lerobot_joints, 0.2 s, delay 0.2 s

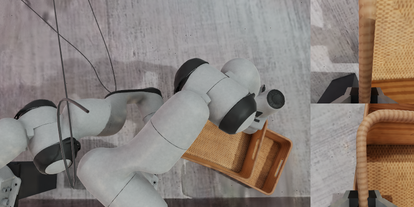R joints -41 67 -16 -101 48 160 61, 271 -749 287, 0 1 -100, -94 33 0, 8. L joints -59 84 -19 -59 13 132 -8, 190 -408 285, -23 8 -97, -33 -94 0, 9. Camera 76 -334 1514, 19 0 -98, -1 -100 0
{"right_j1.pos": -41.4, "right_j2.pos": 66.7, "right_j3.pos": -15.8, "right_j4.pos": -100.9, "right_j5.pos": 47.7, "right_j6.pos": 160.1, "right_j7.pos": 61.0, "right_grip.pos": 10, "left_j1.pos": -59.5, "left_j2.pos": 84.2, "left_j3.pos": -19.2, "left_j4.pos": -59.0, "left_j5.pos": 12.6, "left_j6.pos": 131.6, "left_j7.pos": -8.0, "left_grip.pos": 11}

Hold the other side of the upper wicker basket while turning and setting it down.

{"right_j1.pos": -41.6, "right_j2.pos": 66.5, "right_j3.pos": -15.8, "right_j4.pos": -101.3, "right_j5.pos": 48.0, "right_j6.pos": 160.3, "right_j7.pos": 61.0, "right_grip.pos": 0, "left_j1.pos": -59.6, "left_j2.pos": 84.1, "left_j3.pos": -18.9, "left_j4.pos": -58.7, "left_j5.pos": 12.0, "left_j6.pos": 131.0, "left_j7.pos": -7.2, "left_grip.pos": 0}
